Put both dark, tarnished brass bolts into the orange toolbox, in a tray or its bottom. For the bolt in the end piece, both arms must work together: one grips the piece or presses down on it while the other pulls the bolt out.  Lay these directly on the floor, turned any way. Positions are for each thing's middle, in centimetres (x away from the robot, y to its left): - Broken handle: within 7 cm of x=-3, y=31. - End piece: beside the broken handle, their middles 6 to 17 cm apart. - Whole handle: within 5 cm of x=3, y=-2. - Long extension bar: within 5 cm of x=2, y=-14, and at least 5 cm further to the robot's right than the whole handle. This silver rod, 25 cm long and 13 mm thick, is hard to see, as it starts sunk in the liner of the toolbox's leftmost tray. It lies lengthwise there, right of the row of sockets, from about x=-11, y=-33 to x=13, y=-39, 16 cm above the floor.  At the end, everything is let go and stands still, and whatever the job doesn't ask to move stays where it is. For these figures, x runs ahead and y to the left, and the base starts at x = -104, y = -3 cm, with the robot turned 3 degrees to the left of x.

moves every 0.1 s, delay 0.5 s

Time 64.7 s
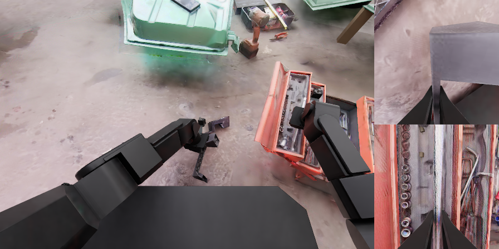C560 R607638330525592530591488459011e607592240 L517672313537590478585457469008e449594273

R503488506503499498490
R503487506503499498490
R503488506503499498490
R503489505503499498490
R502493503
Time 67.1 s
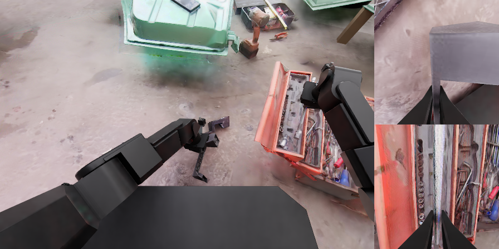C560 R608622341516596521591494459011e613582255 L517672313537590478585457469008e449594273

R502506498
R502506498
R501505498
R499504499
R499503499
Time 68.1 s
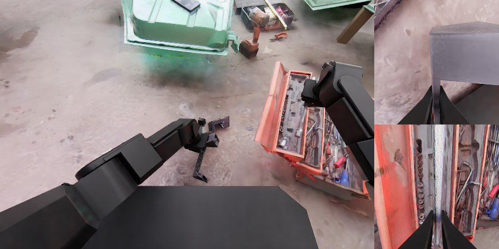C560 R609623341516597518591492459011e614580258 L517672313537590478585457469008e448594272

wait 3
R495501502 L496495501500496500493
R491501503 L493489503500493500493
R478500510 L483476508502489498493
R467499517e490497522 L475468509502484498493
R456498522502499501490e485496529 L465474513502479497493
R455497523 L463482517502477497493
R452499523502498500490 L456491518501476498493
R450500523 L452495519502477498493
R453499522e473495531 L447497519501476499493
R455498523501500499490e473492532 L446498519500476499493
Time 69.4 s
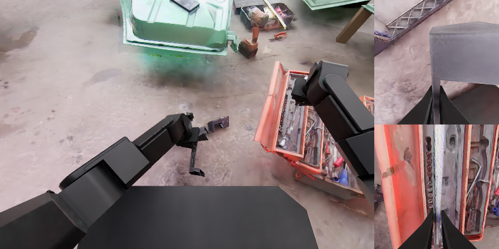C560 R598624345516597517590492458011e609580264 L504663318540591488591459494008e439596267

R456504518 L447497520501476500493
R453513512 L446498520501476500493e492503487
R461530495498500502490 L446500518500475499493e495503489
R471539485496502504490 L445504517499474500493
R481546475494503505490e488516489 L452514513499478500493
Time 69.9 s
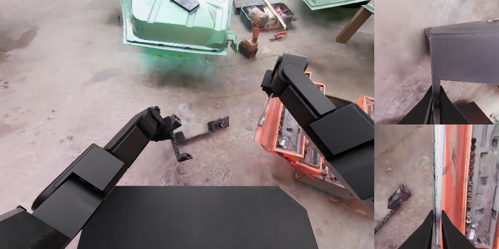C560 R576624355517597519591493458011e596581276 L479662329542590507584458534008e429597259

R485553468493503504490e490517484 L456520513499480500493
R486550469495501502490 L469532509498488499493
R480549470494502505490 L482538511499496499493
R481548472494502505490 L489536506
R484548474494502505490 L497532500497499500493
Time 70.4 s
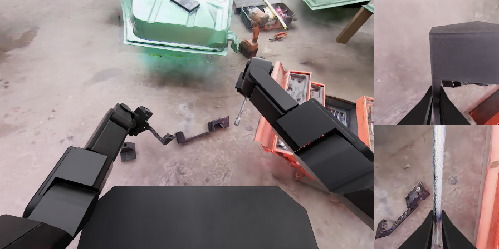C560 R558636355512598518590497456011e584584280 L453662339535590527562457565008e426597257

R492548480494503506490 L503523499
R497547486493504506490 L504515500
R502544490493505505490 L503506504
R503540496494504504490 L503502506
R501527501496503502490 L505500507
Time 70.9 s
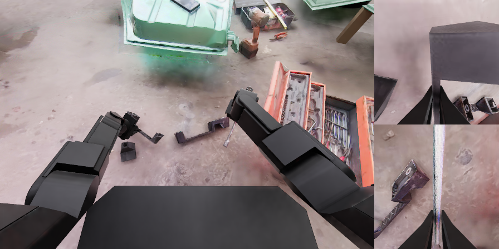C560 R552660342508599511589498455011e577592273 L441678342531590530556457571008e426595262

R500518500497502501490 L506500507
R497513499 L506499507
R497510498 L506498507
R496505500 L505497507501500499523
R495502502 L505497506501500499523
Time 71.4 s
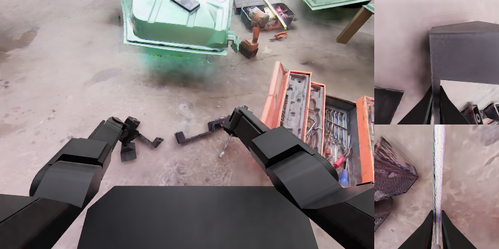C560 R553681338501600503587501451011e570592275 L440684341531591528555459572008e427593266

R494500504 L506497506501500499517
R493500504 L506498506
R493499504501500501514 L504493505
R493499503501500501514 L501489502
R493499503501500501512 L498475501
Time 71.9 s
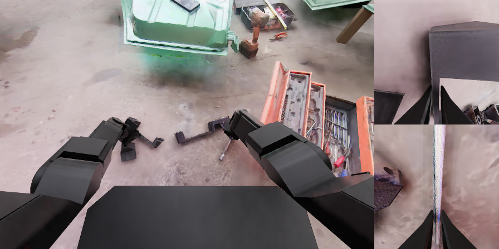C560 R554685337501600502587500451011e568590279 L440685341531591528555459573028e428592268

R493500502 L495466497
R492494502 L490456495504502501505
R492488501 L487448498504501502505
R492473503 L492447504505502502522e489505479
R495464497 L497453504505502502520e493503486
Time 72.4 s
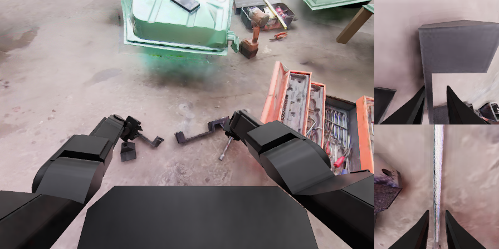C560 R554686337502600502587500450023e567589279 L444680343533591526553459574029e427593266

R496456497505497499511 L500469501504500500517
R492448500506496498511 L499482497502502500508
R485448501508495497525 L495495494
R484454499509494496520 L495500494
R488471495506495497517 L497502494
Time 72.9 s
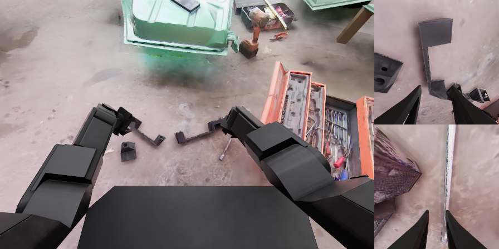C560 R550674335500600499586499448026e570592275 L441656342532590528554458573054e422596256

R495484494504497498508 L498502494
R501494495502498498500 L497503494
R504500496 L497503494
R505502496 L497503495
R505503496 L499502496
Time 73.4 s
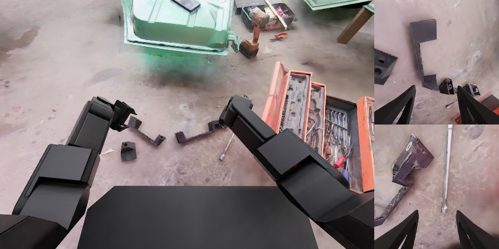C560 R544654335505600507588500452056e576594269 L441653342533590529554457573059e421596255

R504503496
R504503496
R503502497
hold
hold
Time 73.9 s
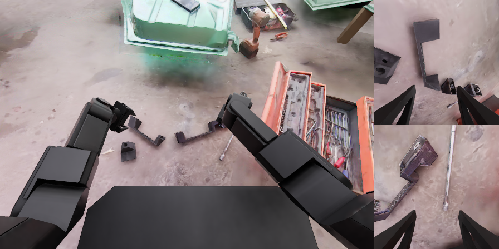C560 R544652335505599509588500453059e578594269 L440653341532590529554457572059e421596254

hold
hold
hold
hold
hold
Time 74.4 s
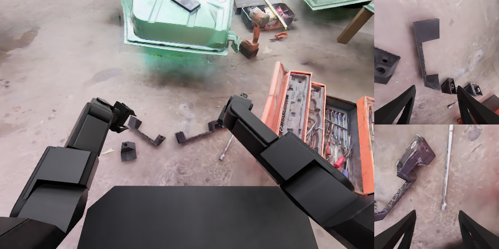C560 R544653334506599509589499454059e578594268 L440653341532590529555457572059e421596254

hold
hold
hold
hold
hold
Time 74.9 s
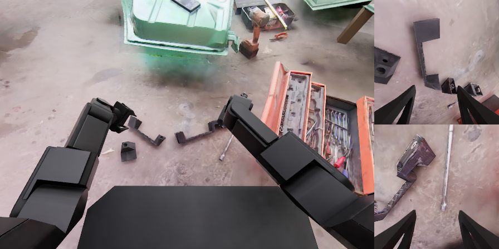C560 R545653334506599509589499454059e578594268 L440653341532590529555457572059e421596254

hold
hold
hold
hold
hold
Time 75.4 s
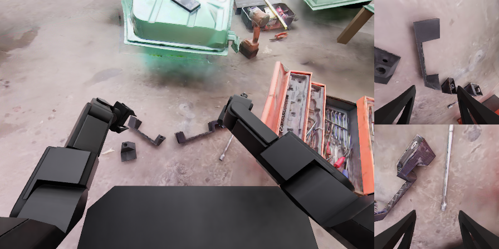C560 R545653334506599509589499454059e578594268 L440653341532590529555457572059e421596254

done
